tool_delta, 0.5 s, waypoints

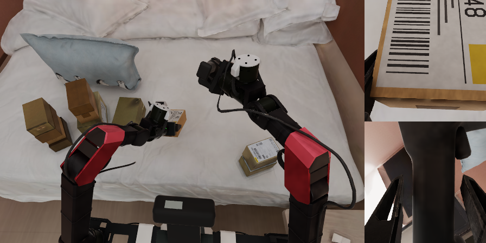R 82 488 499, -45 27 85, -40 79 -47, 44. L -67 747 435, 30 75 59, 95 -23 -19, 84. Camera 919, -2 85 52, 100 2 0

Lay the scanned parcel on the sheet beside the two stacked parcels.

R500500500500500500456 L548569527483540555459
